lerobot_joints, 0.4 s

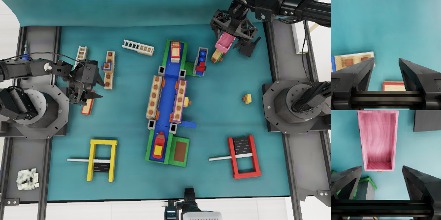R joints -47 5 25 0 61 78, 241 -229 99, -2 -1 -100, -55 -83 2, 62. L joints 33 -25 67 -41 31 75, 67 239 73, -7 -49 -87, -99 17 -1, 37. Camera -164 7 800, 21 0 -98, -2 -100 0
{"right_j1.pos": -46.8, "right_j2.pos": 5.0, "right_j3.pos": 25.2, "right_j4.pos": 0.2, "right_j5.pos": 61.1, "right_j6.pos": 77.8, "right_grip.pos": 98, "left_j1.pos": 33.2, "left_j2.pos": -24.8, "left_j3.pos": 67.1, "left_j4.pos": -40.6, "left_j5.pos": 30.9, "left_j6.pos": 75.4, "left_grip.pos": 59}

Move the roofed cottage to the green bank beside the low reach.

{"right_j1.pos": -46.7, "right_j2.pos": 3.7, "right_j3.pos": 24.0, "right_j4.pos": 0.3, "right_j5.pos": 62.4, "right_j6.pos": 77.9, "right_grip.pos": 97, "left_j1.pos": 33.2, "left_j2.pos": -24.8, "left_j3.pos": 67.1, "left_j4.pos": -40.6, "left_j5.pos": 30.9, "left_j6.pos": 75.4, "left_grip.pos": 58}
